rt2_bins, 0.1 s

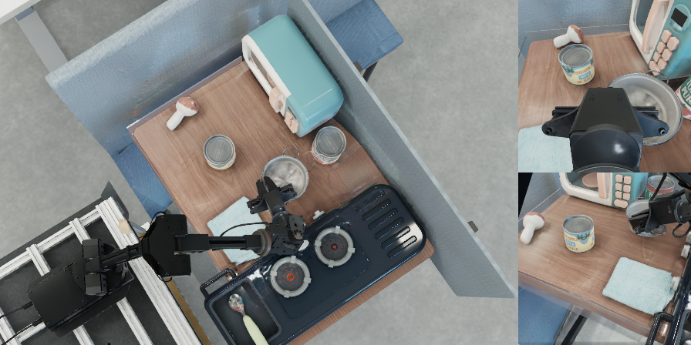R 368 -37 78, 13 81 -57, 99 -17 -1, 7. Camera 243 -204 1475, 9 14 -99, 84 -54 0

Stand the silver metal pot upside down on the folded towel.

0 128 128 128 128 128 128 255
